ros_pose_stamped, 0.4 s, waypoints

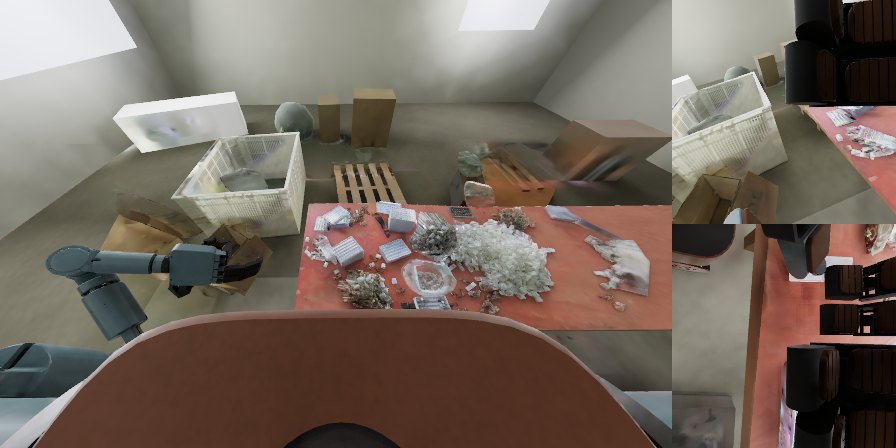R 252 -272 16, 19 -12 -97, -88 41 -22, 10, tips -71 -81 100, -70 -102 106, -46 -108 101, -14 -82 62, 6 -92 52. L 361 362 318, 82 31 -48, 30 -95 -10, 147, tips -81 47 121, -118 210 87, -92 222 82, -12 82 61, 8 92 53. Base. Camera 59 1 839, 64 0 -77, -1 -100 -1
right_pose: {position: {x: 0.2523, y: -0.2724, z: 0.0157}, orientation: {x: -0.534, y: 0.838, z: -0.101, w: 0.049}}
right_gripper: {position: 0.0100}
right_thumb: {thumb_x: -0.0705, thumb_y: -0.0808, thumb_z: 0.0998}
right_index: {index_x: -0.0701, index_y: -0.1020, index_z: 0.1060}
right_middle: {middle_x: -0.0461, middle_y: -0.1081, middle_z: 0.1014}
right_ring: {ring_x: -0.0142, ring_y: -0.0817, ring_z: 0.0618}
right_little: {little_x: 0.0055, little_y: -0.0916, little_z: 0.0525}
left_pose: {position: {x: 0.3609, y: 0.3623, z: 0.3176}, orientation: {x: -0.854, y: -0.104, z: -0.496, w: 0.122}}
left_gripper: {position: 0.1470}
left_thumb: {thumb_x: -0.0813, thumb_y: 0.0470, thumb_z: 0.1207}
left_index: {index_x: -0.1180, index_y: 0.2101, index_z: 0.0866}
left_middle: {middle_x: -0.0924, middle_y: 0.2225, middle_z: 0.0820}
left_ring: {ring_x: -0.0121, ring_y: 0.0822, ring_z: 0.0608}
left_little: {little_x: 0.0083, little_y: 0.0917, little_z: 0.0529}
base: {forward: 0.0000, left: 0.0000, turn_left: 0.000}

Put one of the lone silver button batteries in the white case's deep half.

right_gripper: {position: 0.0185}
right_thumb: {thumb_x: -0.0709, thumb_y: -0.0795, thumb_z: 0.1013}
right_index: {index_x: -0.0704, index_y: -0.1027, index_z: 0.1064}
right_middle: {middle_x: -0.0486, middle_y: -0.1148, middle_z: 0.1056}
right_ring: {ring_x: -0.0142, ring_y: -0.0816, ring_z: 0.0616}
right_little: {little_x: 0.0055, little_y: -0.0916, little_z: 0.0527}
left_pose: {position: {x: 0.3609, y: 0.3622, z: 0.3176}, orientation: {x: -0.854, y: -0.104, z: -0.495, w: 0.122}}
left_gripper: {position: 0.1467}
left_thumb: {thumb_x: -0.0807, thumb_y: 0.0471, thumb_z: 0.1206}
left_ring: {ring_x: -0.0121, ring_y: 0.0823, ring_z: 0.0610}
